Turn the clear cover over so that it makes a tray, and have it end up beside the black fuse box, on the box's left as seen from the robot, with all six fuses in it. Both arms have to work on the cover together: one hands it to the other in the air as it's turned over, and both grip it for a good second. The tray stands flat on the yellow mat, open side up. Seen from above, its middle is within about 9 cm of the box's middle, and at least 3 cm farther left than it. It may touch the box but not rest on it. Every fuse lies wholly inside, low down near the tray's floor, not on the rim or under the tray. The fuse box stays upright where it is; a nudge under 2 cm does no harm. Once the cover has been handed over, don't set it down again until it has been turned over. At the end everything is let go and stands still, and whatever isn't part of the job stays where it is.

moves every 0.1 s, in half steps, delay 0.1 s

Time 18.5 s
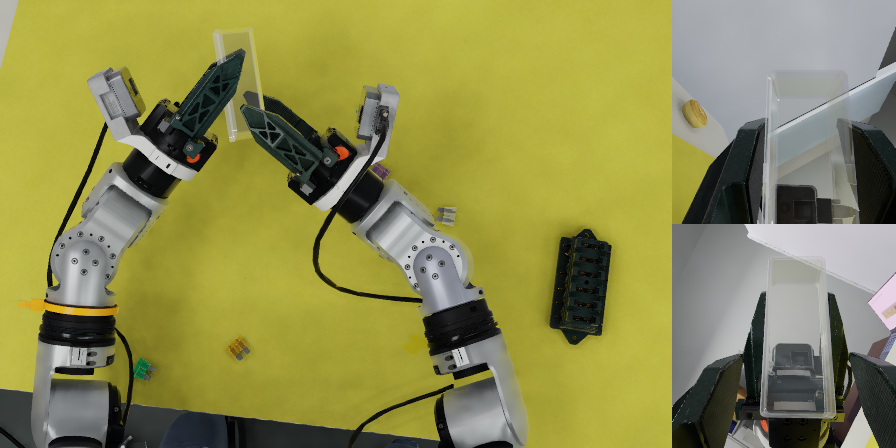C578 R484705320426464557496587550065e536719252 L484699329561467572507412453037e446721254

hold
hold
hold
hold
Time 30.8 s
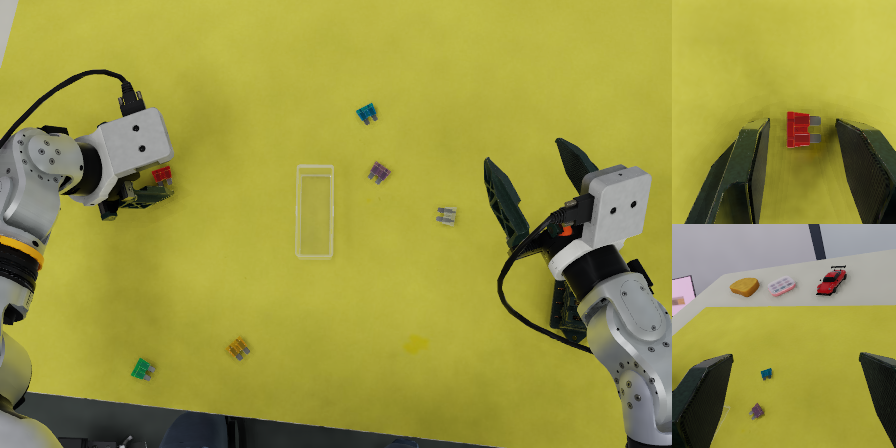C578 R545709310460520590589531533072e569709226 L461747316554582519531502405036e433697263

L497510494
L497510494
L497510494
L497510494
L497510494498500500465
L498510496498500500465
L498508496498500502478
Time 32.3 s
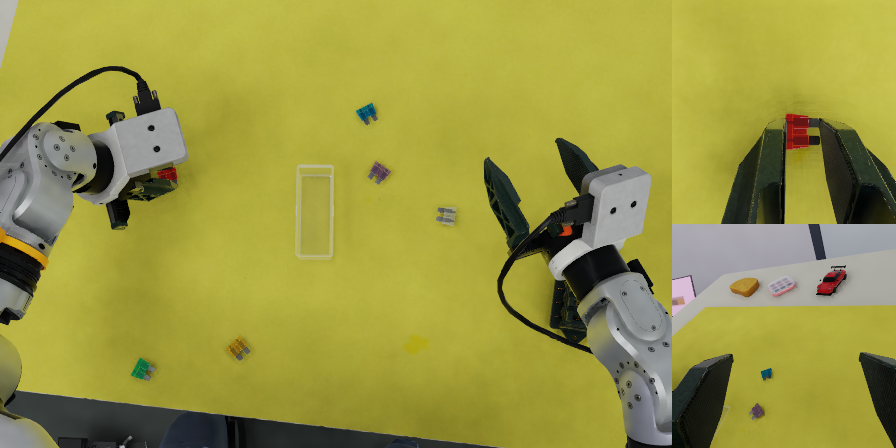C578 R545709310460520590589531533072e569709226 L465741314549586516526503404017e433694264

L580472479504516526490
L580484479504516526490
L551486489506510518490
L549486490506510518490
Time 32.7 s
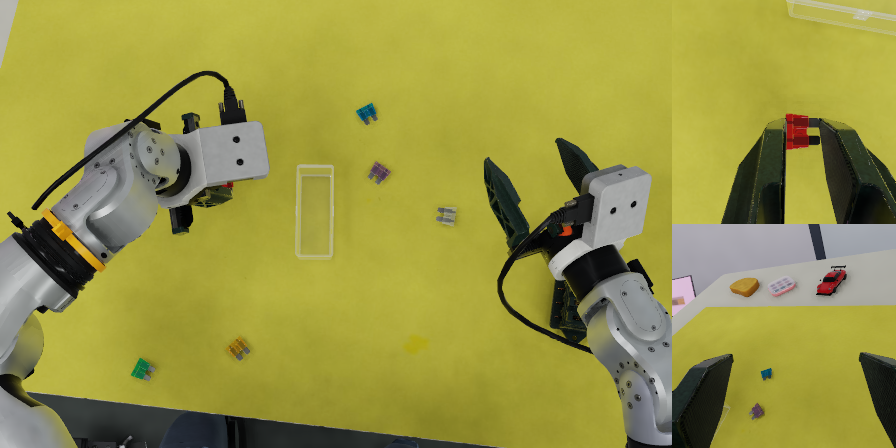C578 R545709310460520590589531533072e569709226 L481737310537592513514509401017e440689269

L559484489506512520490
L579480485508518521490
L549486492505510516490
L546490494506508518490
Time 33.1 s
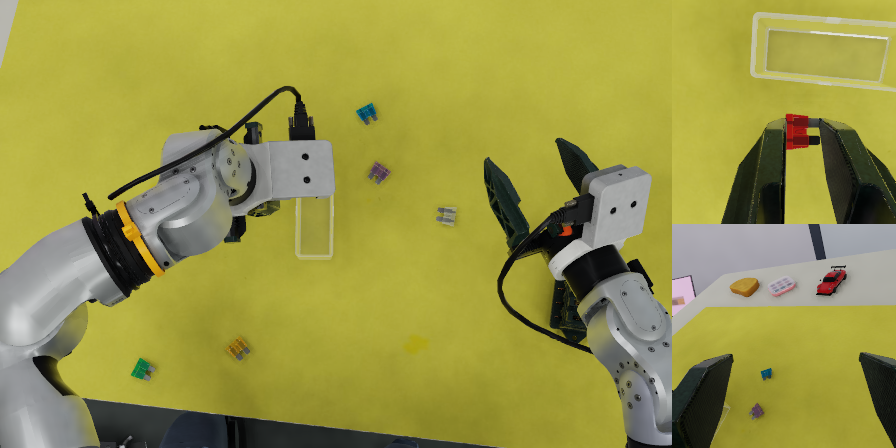C578 R545709310460520590589531533072e569709226 L491735307529595513505512401017e448687273

L552490493506510518490
L546490494505510514490
L522510500505504508490
L510524505505500506490
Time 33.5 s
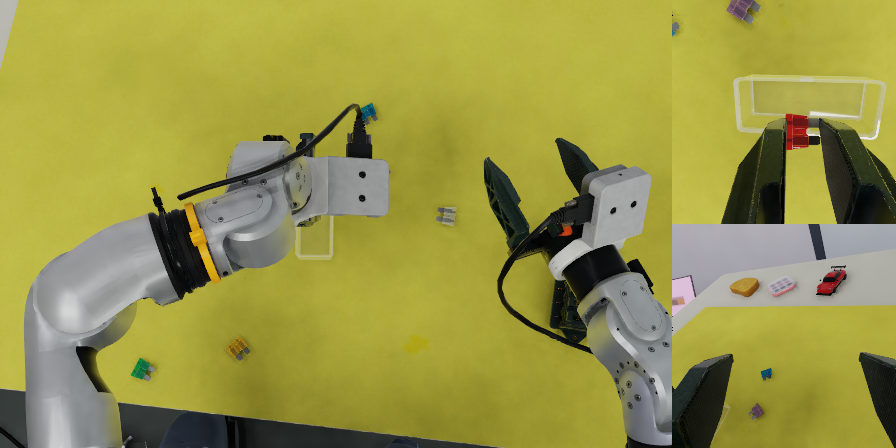C578 R545709310460520590589531533072e569709226 L499735305520597512498513401017e457686274

L514526505
L508522505
L503518508
L503516506
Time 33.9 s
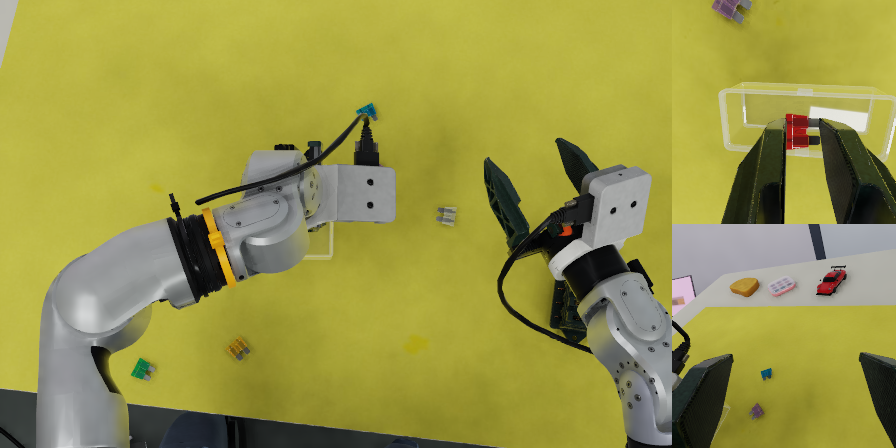C578 R545709310460520590589531533072e569709226 L500741305518598513498514401017e460689274

L505512506
L505510506
L507510505
L505510506
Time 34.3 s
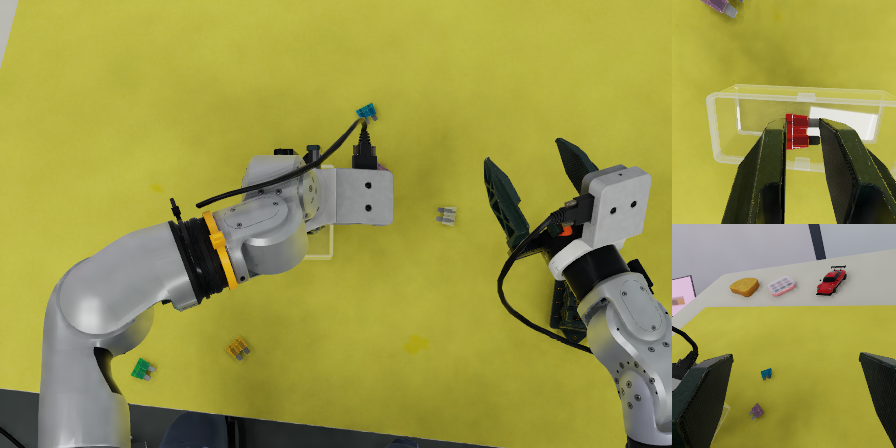C578 R545709310460520590589531533072e569709226 L500744305518597513498514401017e460691274

L505506506
L504500504
L506496503
L504496504
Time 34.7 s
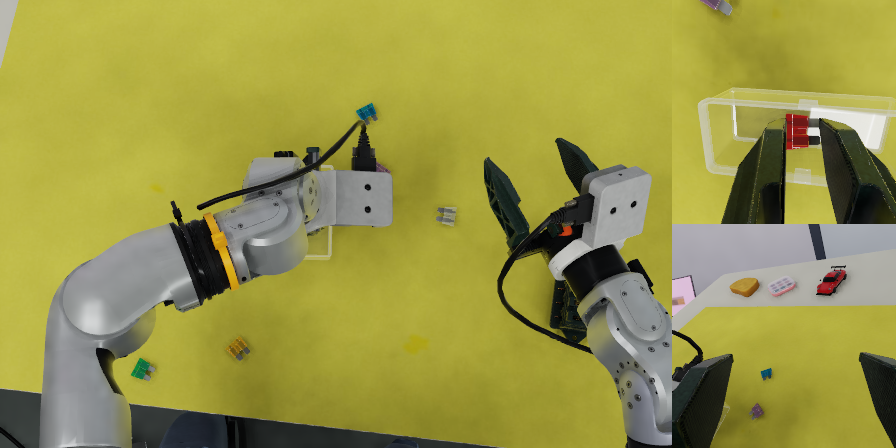C578 R545709310460520590589531533072e569709226 L500746305518597514498514401017e460692274

L506494503
L504494504
L504494504
L504496504
L502496502
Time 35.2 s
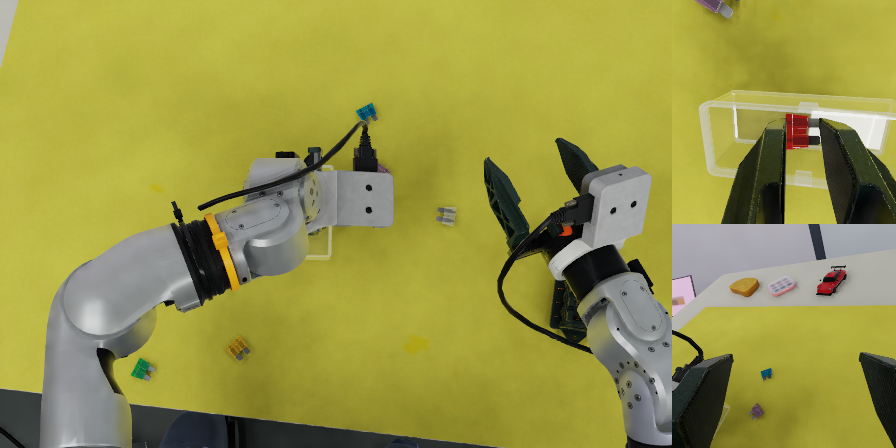C578 R545709310460520590589531533072e569709226 L500746305518597514498515401017e460692274

L502496502
L502496502
hold
hold
